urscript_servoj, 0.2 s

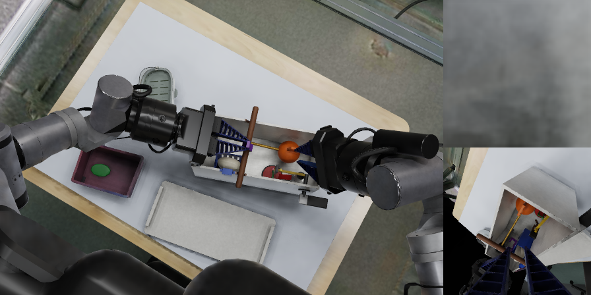R joints -44 -31 38 -88 -65 71 -6, 376 -7 193, 8 49 -87, -66 -63 -41, 23. L joints -18 46 -42 -68 150 50 35, 344 102 169, 31 -89 -34, 94 34 -1, 13. Camera 149 44 1125, 17 10 -98, 50 -86 0
servoj([-0.7617, -0.5444, 0.6608, -1.5431, -1.1401, 1.2439, -0.1102]) # right
rq_move(198) # right
servoj([-0.3148, 0.7960, -0.7361, -1.1887, 2.6182, 0.8670, 0.6046]) # left
rq_move(222) # left

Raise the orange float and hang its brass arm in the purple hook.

servoj([-0.7561, -0.5330, 0.6147, -1.5189, -1.1147, 1.2764, 0.0101]) # right
rq_move(195) # right
servoj([-0.3132, 0.7971, -0.7378, -1.1866, 2.6137, 0.8514, 0.6039]) # left
rq_move(255) # left
